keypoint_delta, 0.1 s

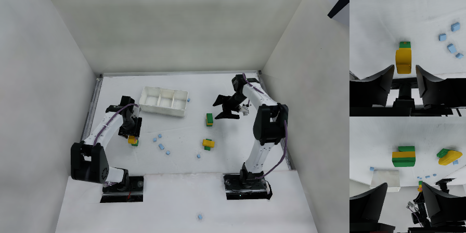R 225 843 534, -35 93 -2, 0 -2 -100, 81. L -236 862 396, 1 98 18, 99 1 -11, 52. Camera 961, -1 86 51, 100 1 0

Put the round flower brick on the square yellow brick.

R500500500500500504500500495 L498462481505501500496501501
